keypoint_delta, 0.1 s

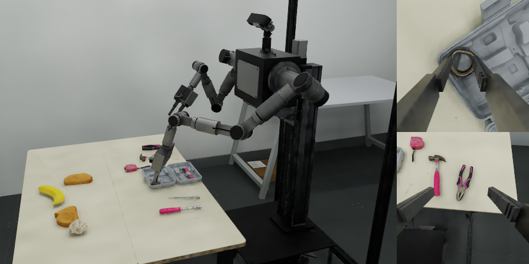R -142 689 2157, -56 79 -24, -40 0 92, 75. L -196 841 1665, -30 95 7, 23 0 97, 28. Camera 872, 0 34 94, 100 0 0

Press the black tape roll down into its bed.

R500500500502500496498500504 L500489501503500503502500494
